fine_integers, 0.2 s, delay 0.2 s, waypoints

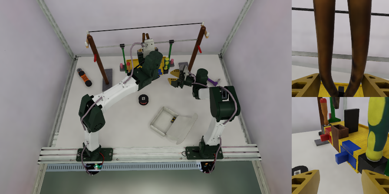R 418 -140 162, 39 92 -6, 92 -39 -2, 46. L 450 3 347, 98 11 -15, 12 -99 6, 47. Camera -172 10 950, 50 0 -87, -1 -100 -1
41778,-14003,16208,-15626,-10130,-14487,4620,44963,282,34726,-23514,-2004,-20236,4734

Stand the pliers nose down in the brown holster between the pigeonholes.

41777,-13992,16234,-15606,-10154,-14524,4642,45754,-312,32262,-23946,-1258,-19760,344
